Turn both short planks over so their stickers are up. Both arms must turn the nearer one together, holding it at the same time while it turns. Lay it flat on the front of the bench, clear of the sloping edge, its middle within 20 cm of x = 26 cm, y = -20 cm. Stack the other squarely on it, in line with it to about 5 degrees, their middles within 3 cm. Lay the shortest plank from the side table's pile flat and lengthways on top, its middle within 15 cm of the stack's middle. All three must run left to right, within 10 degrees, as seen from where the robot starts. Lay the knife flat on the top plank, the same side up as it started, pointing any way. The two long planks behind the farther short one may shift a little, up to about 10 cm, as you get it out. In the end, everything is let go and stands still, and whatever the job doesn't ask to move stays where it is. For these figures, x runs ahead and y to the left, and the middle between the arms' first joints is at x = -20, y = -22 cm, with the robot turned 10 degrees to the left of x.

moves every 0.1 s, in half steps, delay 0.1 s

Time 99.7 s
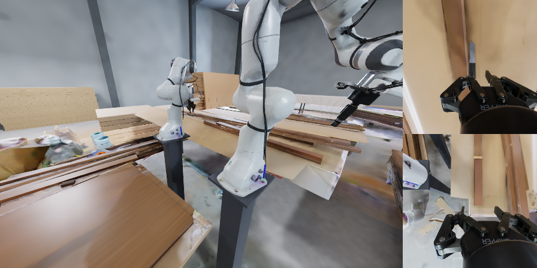C521 R657547396479594527577499563087e561435371 L468588666506600501425505434041e461465562

L483544515497498514500
L487538517498500513500
L489538516500500512500
L488532519502500511500
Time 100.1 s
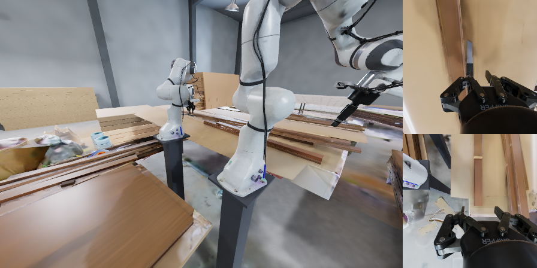C521 R657547396479594527577499563087e561435371 L468592666504600499425502434041e462466564

L488528519502498511500
L488526519504498510500
L488526519504498510500
L489528521504500510500
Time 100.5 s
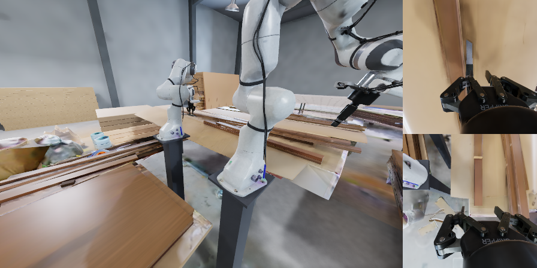C521 R657547396479594527577499563087e561435371 L468594665504600498425502433041e462468565

L489528521505500509500
L490528522505500509500
L490526522505500509500
L492522521505500509500
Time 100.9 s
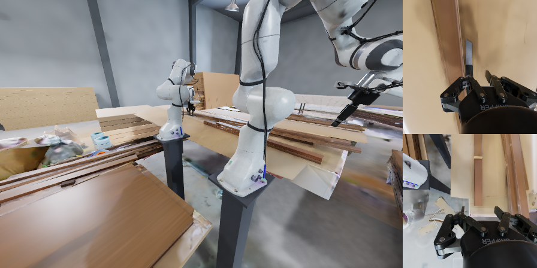C521 R657547396479594527577499563087e561435371 L467596665503600498425501433041e463469565

L492518521504500507500
L492516521504500507500
L492516521504500507500
L492516521504500507500
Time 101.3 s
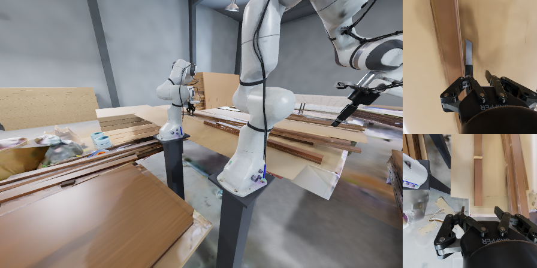C521 R657547396479594527577499563087e561435371 L467596666503600498425501434041e463469566

L493516519504498507500
L494512513503498505500
L496514509
L498514504
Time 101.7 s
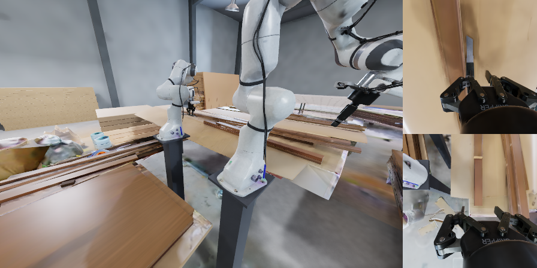C521 R657547396479594527577499563087e561435371 L467596668501600500426500433041e463470566

L498514504
L498512501
L498512501
L498512501
L498512501
L498512501
L498512501
L498512501
L498512501
L498510501
L497510499
L497506495
L496504493
L493504485
L494504478
L491504470
L490504464
L488504458
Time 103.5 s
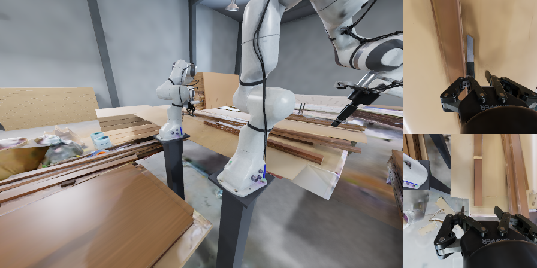C521 R657547396479594527577499563087e561435371 L466596668500600501426501433041e463470566

L486504450
L484504444
L483504438
L481502432494500501500
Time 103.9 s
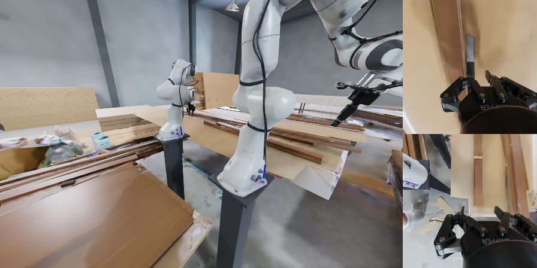C521 R657547396479594527577499563087e561435371 L466597668500600503426502433041e463469565

L481502427493500500500
L482492429491500501500
L483482431491502501500
L488472439491502501500
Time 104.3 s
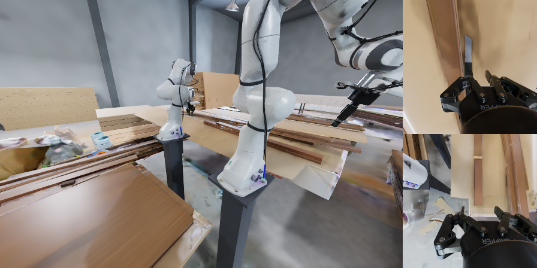C521 R657547396479594527577499563087e561435371 L465597665500600503426501433041e463468564

L494456456494500499500
L503446475496500498506
L505448481496500498506
L507454484494500499506
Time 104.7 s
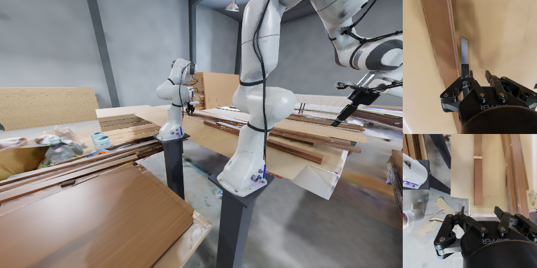C521 R657547396479594527577499563087e561435371 L465596664500600503426501433047e462467564

L506460487494500499500
L506464487494500499500
L508466490
L507468493494500499500
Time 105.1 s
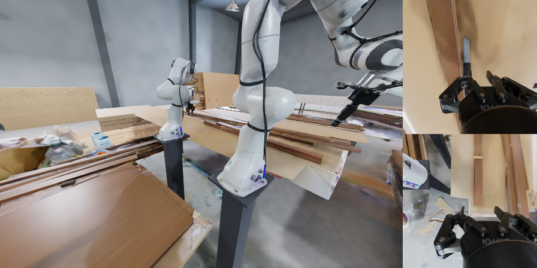C521 R657547396479594527577499563087e561435371 L465594666500600502426502433047e462466563

L507470493
L506474491
L504480488
L503482486
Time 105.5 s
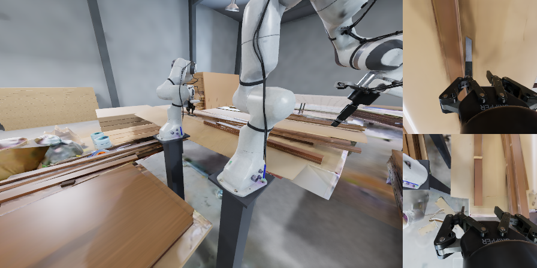C521 R657547396479594527577499563087e561435371 L466592667500600502426502433047e462466563

L502484485
L502484485
L502484485
L502484487
L501486490
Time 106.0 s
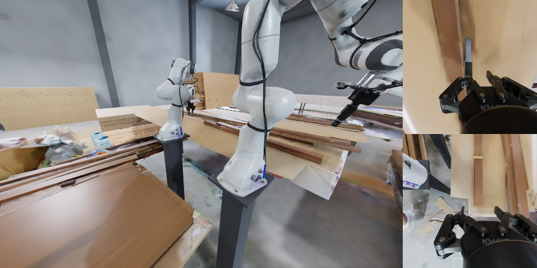C521 R657547396479594527577499563087e561435371 L466592666500600501426501433047e462466563

L501486490
L499488491
L499490491
L498496492
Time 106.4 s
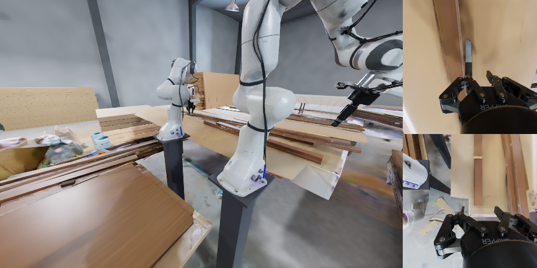C521 R657547396479594527577499563087e561435371 L466590666500600500426500433047e462466563

L498500492
L499504491
L500504493
hold
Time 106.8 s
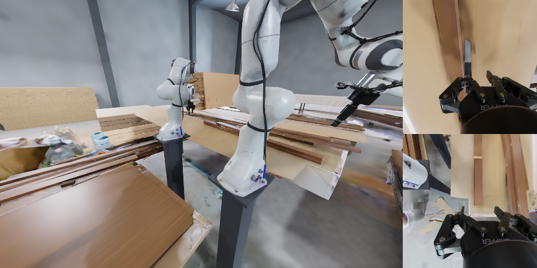C521 R657547396479594527577499563087e561435371 L466590665500600499426500433047e462465562

hold
hold
L499498506
L499500506
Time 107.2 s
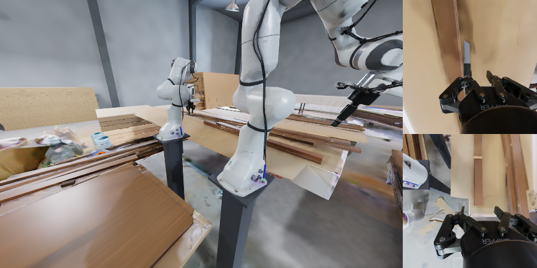C521 R657547396479594527577499563087e561435371 L466590664500600499426500433047e462465562

L499500506
L499502503
hold
hold
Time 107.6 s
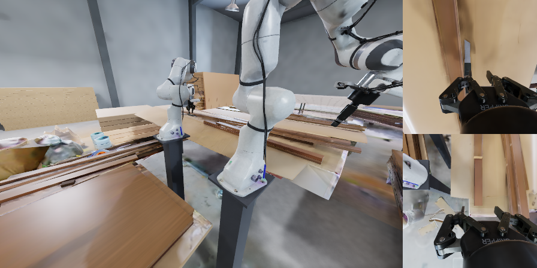C521 R657547396479594527577499563087e561435371 L466590665500600500426500433047e462465562

hold
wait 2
L509500499502500496506
L516498499507500493506
L540494496517498482512
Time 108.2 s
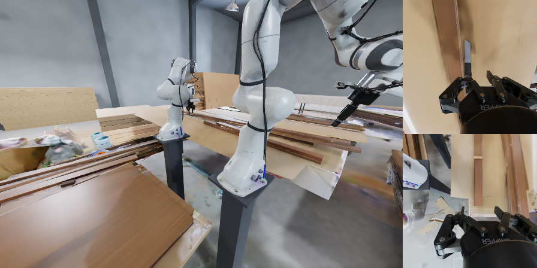C521 R657547396479594527577499563087e561435371 L466590665500600502426501433053e462464562

L562488490524498471507
L581484483530496461514
L582478478532498457508
L577476476534496456516
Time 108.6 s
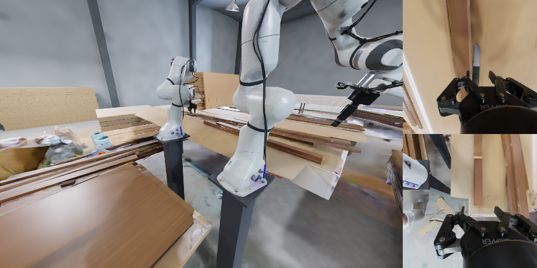C521 R657547396479594527577499563087e561435371 L475590666512598515428519433064e461462560

L572474477532496457508
L547480481522498470508
L541484487519498474507
L541484494519496474507
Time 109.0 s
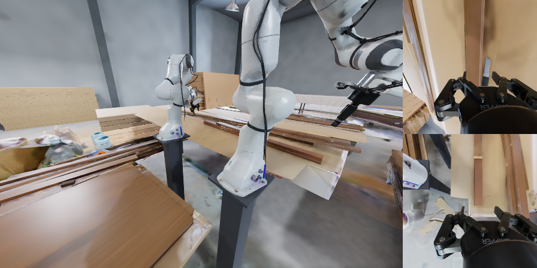C521 R657547396479594527577499563087e561435371 L486588663530590531435543438076e454458557

L538486498518498475506
L534498502514498480500
L525510510509498485500
L520518518506496487500
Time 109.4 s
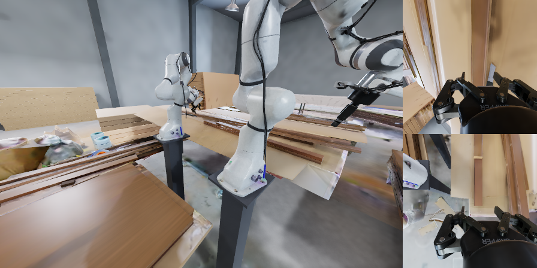C521 R657547396479594527577499563087e561435371 L492585661537584539439554442083e449457557

L517524520503496489500
L516526523501496490500
L515524528501496490500
L515520533501496490500
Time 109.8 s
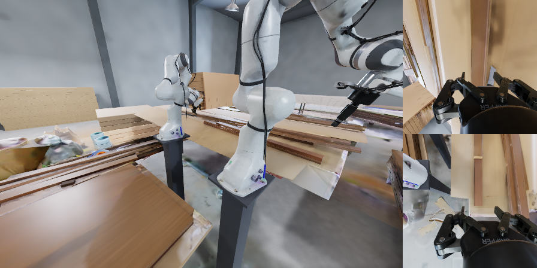C521 R657547396479594527577499563087e561435371 L493588661538584539439554442083e447459559

L516518534502496492500
L516518534502496492500
L515514533502496492500
L515512528502496492500
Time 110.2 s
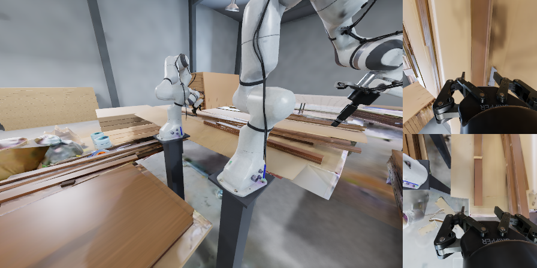C521 R657547396479594527577499563087e561435371 L493589662538584539439555442083e447460560

L512510528502496492500
L511508526502496492500
L511508526502498492500
L511508526502498492500
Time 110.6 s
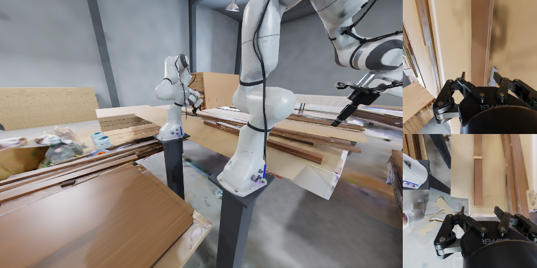C521 R657547396479594527577499563087e561435371 L494590662538584539440555442083e446461561

L510508524502498492500
L506506517501498494500
L502504511
L498500504
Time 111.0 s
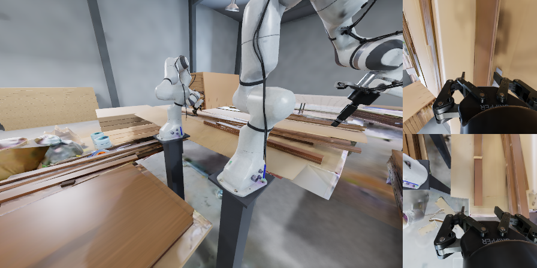C521 R657547396479594527577499563087e561435371 L495591665541582540442557442083e445464563

L499496498
L500494496
L501494494
L500494496
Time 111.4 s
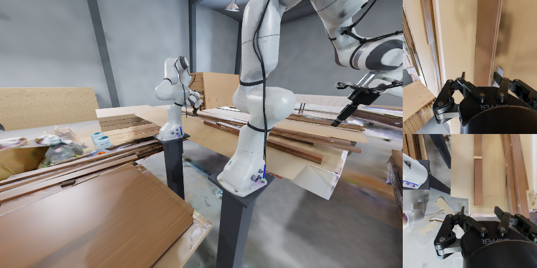C521 R657547396479594527577499563087e561435371 L495591666541582541442558442083e445465564

L499496494
L499496494
L499496494
L499496494
L499496494
L499498494
L499500494
L499506494
L500510493
L501514494
L503516498
L504520502
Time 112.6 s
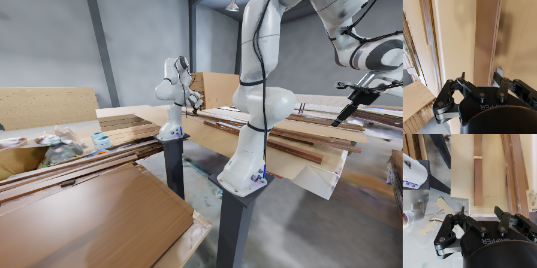C521 R657547396479594527577499563087e561435371 L495591665540582541442557442083e445465564

L506522506
L507526507
L509528511
L507530512
L507530515
L507526515
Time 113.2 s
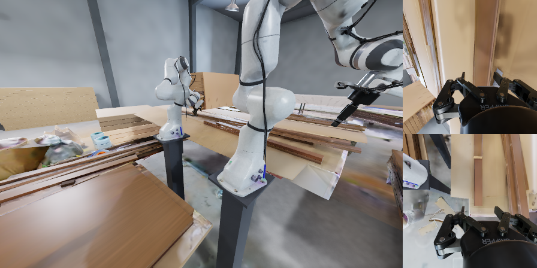C521 R657547396479594527577499563087e561435371 L496593665540582540442557442083e445465564

L506524517
L506522517
L507520519
L507520519
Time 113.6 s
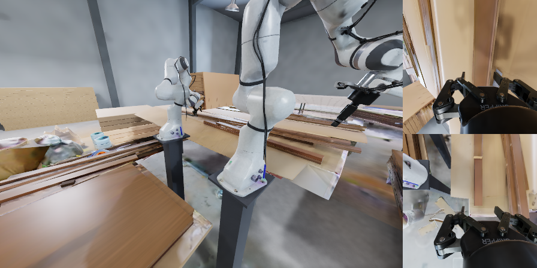C521 R657547396479594527577499563087e561435371 L496593665540582540442557442083e445466565

L506518517
L502516515
L499510510
L498504504
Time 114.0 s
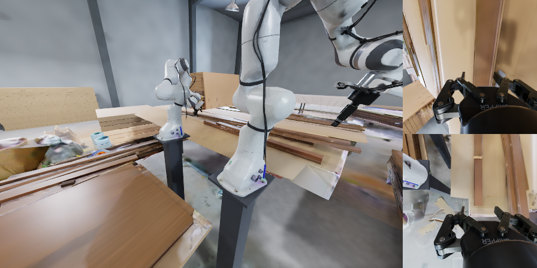C521 R657547396479594527577499563087e561435371 L497595667541582541443558442083e445468566

L494502499
L494502494
L494500494
L497500495
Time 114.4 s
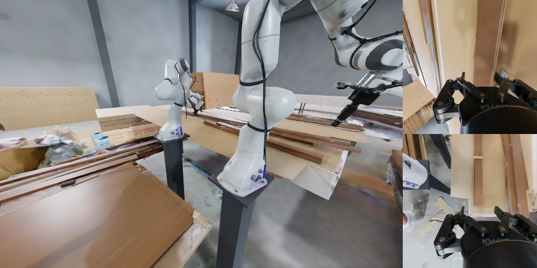C521 R657547396479594527577499563087e561435371 L497596668541582541443558442083e445469567

L499500494
L499500494
L500500493
L500500493
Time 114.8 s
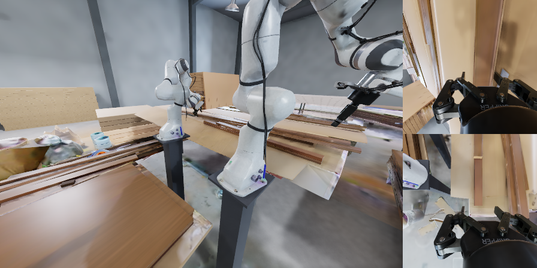C521 R657547396479594527577499563087e561435371 L496596668540582541442558443083e445469567

L500500493
L498498492
L496498490
L493496488
L491496485
L487494482
L483492480
L480490479
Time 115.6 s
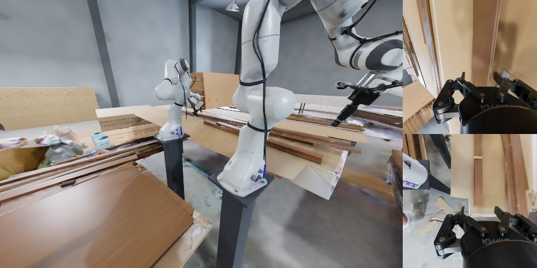C521 R657547396479594527577499563087e561435371 L496596667540582541442557442083e445469567

L475490475
L474490474
L472492473
L472492473
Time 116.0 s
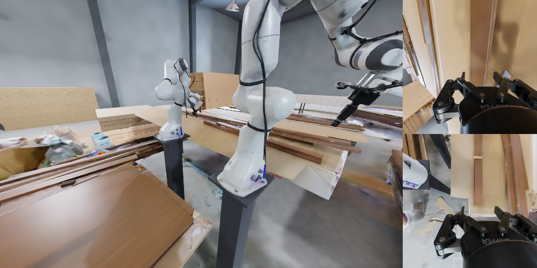C521 R657547396479594527577499563087e561435371 L493596666540582541442557442082e443468566

L472492473
L472492473
L472492473
L472492473
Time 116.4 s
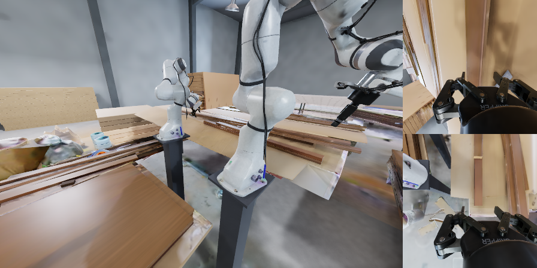C521 R657547396479594527577499563087e561435371 L491596665540582541442558442082e440468566

L472492473
L472488473
L473484475
L479472478
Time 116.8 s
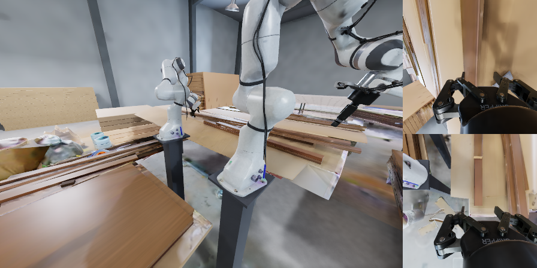C521 R657547396479594527577499563087e561435371 L487596663540582541442557442082e437467565

L487460482
L492446486498502501500
L495436491497502502500
L483438496490510511494
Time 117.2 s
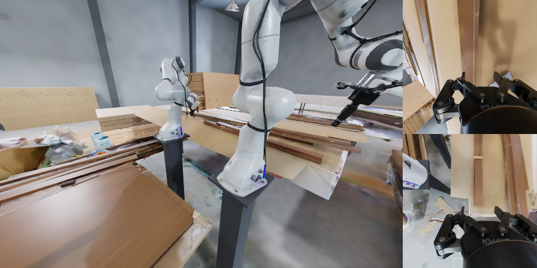C521 R657547396479594527577499563087e561435371 L485594662540583540441556442082e439464563

L473442498485516521494
L463450501480522529487
L461452505478524532492
L461456512478526532485
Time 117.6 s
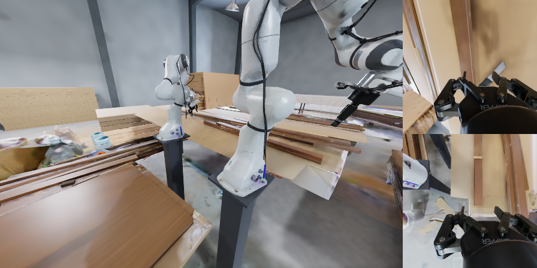C521 R657547396479594527577499563087e561435371 L480591662533590530429544445072e447459559

L460464520478526532492
L458470523478526532485
L459474525478526532493
L475480525485518521493
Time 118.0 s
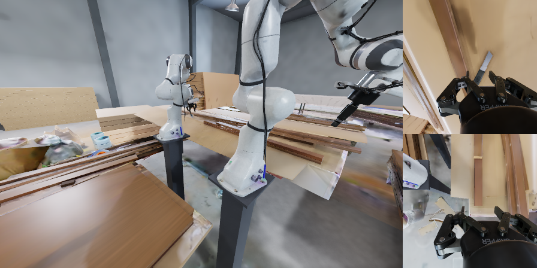C521 R657547396479594527577499563087e561435371 L471586662516598512413520454053e454458557

L482488528485516518492
L485496528487514517493
L485498528485514518493
L492496529490510513500
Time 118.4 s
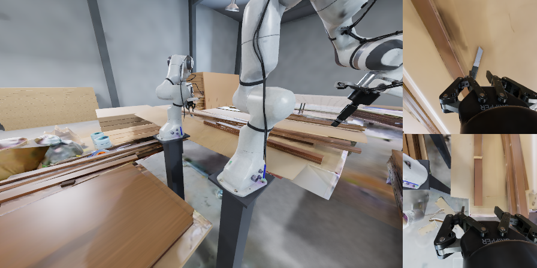C521 R657547396479594527577499563087e561435371 L467585663506600504408507461046e456459559

L498500527492508510500
L499504524495506508500
L499508522495504508500
L503508520496502505500
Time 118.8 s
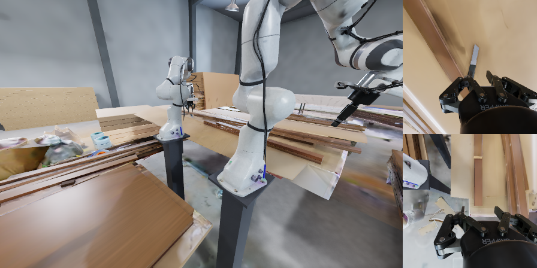C521 R657547396479594527577499563087e561435371 L465587664501600501406501465046e457462561

L506508517
L509502518
L508498516
L508494516
